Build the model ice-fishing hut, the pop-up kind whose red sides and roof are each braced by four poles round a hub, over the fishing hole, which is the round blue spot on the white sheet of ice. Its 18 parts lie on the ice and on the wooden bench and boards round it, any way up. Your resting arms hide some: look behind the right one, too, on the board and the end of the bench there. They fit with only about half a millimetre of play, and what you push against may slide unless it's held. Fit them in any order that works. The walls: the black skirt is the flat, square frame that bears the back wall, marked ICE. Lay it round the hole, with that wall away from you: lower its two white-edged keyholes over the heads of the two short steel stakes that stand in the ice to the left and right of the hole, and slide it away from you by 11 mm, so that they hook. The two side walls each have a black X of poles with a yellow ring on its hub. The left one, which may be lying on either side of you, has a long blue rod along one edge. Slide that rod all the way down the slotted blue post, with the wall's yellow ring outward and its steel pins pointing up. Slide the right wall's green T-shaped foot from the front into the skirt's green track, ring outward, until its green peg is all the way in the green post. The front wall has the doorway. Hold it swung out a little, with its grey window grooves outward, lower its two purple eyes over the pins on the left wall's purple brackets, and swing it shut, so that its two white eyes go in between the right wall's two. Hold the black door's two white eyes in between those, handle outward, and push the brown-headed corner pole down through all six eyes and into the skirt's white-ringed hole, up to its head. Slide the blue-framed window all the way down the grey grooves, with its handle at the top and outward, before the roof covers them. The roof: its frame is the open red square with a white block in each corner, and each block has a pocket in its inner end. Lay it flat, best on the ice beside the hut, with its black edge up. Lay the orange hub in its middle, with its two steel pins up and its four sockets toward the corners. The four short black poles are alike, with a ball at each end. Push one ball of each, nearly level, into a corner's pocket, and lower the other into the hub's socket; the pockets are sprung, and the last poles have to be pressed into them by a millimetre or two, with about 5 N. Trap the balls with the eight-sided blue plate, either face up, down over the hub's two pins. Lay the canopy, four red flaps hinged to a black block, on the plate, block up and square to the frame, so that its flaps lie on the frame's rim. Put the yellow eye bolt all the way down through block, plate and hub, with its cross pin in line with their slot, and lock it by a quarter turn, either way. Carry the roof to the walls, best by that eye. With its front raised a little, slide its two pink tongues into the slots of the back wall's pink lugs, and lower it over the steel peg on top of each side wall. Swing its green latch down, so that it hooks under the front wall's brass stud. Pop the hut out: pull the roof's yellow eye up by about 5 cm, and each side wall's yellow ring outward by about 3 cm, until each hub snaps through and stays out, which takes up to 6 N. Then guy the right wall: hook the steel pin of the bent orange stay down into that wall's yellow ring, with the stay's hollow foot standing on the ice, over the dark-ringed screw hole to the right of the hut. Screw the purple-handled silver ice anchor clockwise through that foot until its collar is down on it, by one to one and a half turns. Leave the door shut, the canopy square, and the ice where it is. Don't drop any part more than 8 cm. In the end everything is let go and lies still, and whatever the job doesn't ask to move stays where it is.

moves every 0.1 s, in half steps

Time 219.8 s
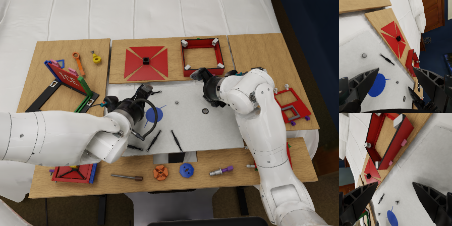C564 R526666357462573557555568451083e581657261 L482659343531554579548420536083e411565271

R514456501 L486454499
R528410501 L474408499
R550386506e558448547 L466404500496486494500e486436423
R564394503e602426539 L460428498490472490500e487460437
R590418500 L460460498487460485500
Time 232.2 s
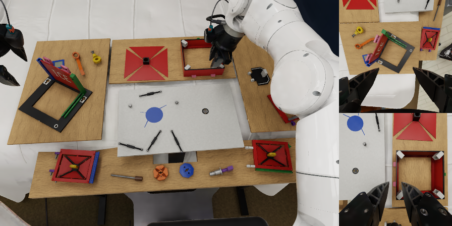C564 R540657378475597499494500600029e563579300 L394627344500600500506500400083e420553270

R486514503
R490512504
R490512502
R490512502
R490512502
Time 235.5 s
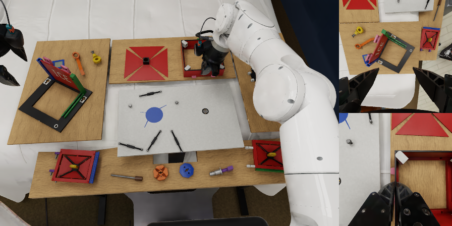C564 R534672378474597499495500600003e559589302 L394627344500600500506500400083e420553270

hold
hold
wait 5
R500472500
R500446500
R504426504513496487498
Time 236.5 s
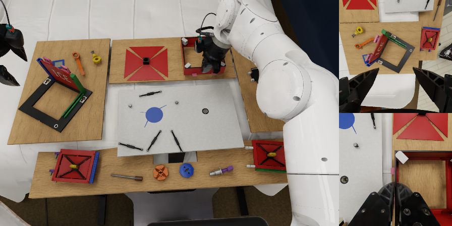C564 R534666378476597500494499600003e559583301 L394627344500600500506500400083e420553270

R504424502523490475498
R504436494530484465498
R506452494536480462498
R507466488536476462498
R509468488534474462498
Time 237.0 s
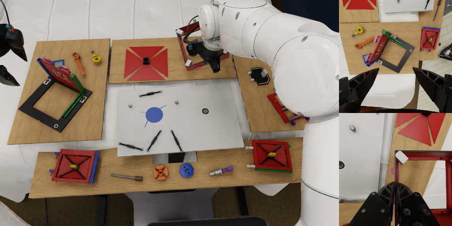C564 R535655377500597524477477594003e554559292 L394627344500600500506500400083e420553270

R509472488534472464498
R508476490534468464498
R508478490532466465498
R508478490530464467498
R508480492527462469498
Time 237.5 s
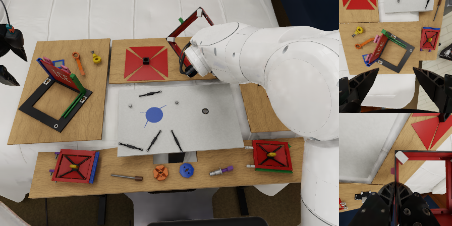C564 R536650375516580557438463570003e545547281 L394627344500600500506500400083e420553270

R508482492525460469498
R508484490523458469498e501484484
R510486490521456471498e513486489
R504490490517454477498
R508490490515454475498
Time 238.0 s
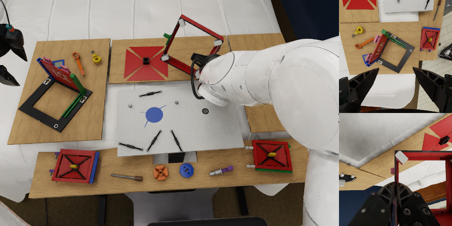C564 R536647373507565575411470534003e543543277 L394627344500600500506500400083e420553270

R512490493513454473498
R510492492511452473498e514496501
R512492495509452474498e524496503
R512494493505452476498
R512494495503452474498
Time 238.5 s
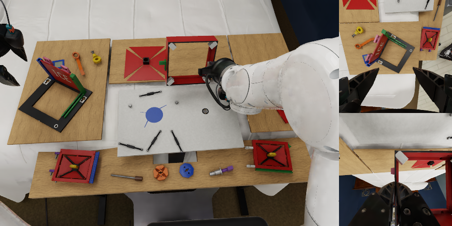C564 R537645371482560578402493483003e545543277 L394627344500600500506500400083e420553270

R512494495501452474498
R510496496499452474498e516500505
R510498496497452474498e520500507
R510498498493454474498
R512500499491454472498
